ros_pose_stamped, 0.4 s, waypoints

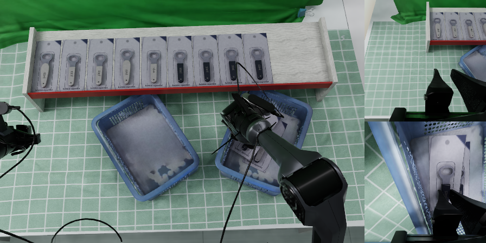R 345 -182 23, 1 -26 -96, -60 -77 20, 20. L 321 387 198, 55 -1 -83, 0 -100 1, 33. Camera 28 11 1024, 35 -1 -94, -2 -100 0
right_pose: {position: {x: 0.3452, y: -0.1823, z: 0.0231}, orientation: {x: 0.940, y: -0.313, z: 0.047, w: 0.124}}
right_gripper: {position: 0.0199}
left_pose: {position: {x: 0.3206, y: 0.3872, z: 0.1976}, orientation: {x: 0.957, y: 0.002, z: 0.289, w: 0.003}}
left_gripper: {position: 0.0335}

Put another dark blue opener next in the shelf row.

right_pose: {position: {x: 0.3382, y: -0.1856, z: 0.0592}, orientation: {x: 0.940, y: -0.315, z: 0.063, w: 0.115}}
right_gripper: {position: 0.0140}
left_pose: {position: {x: 0.3205, y: 0.3871, z: 0.1975}, orientation: {x: 0.957, y: 0.002, z: 0.289, w: 0.003}}
left_gripper: {position: 0.0339}
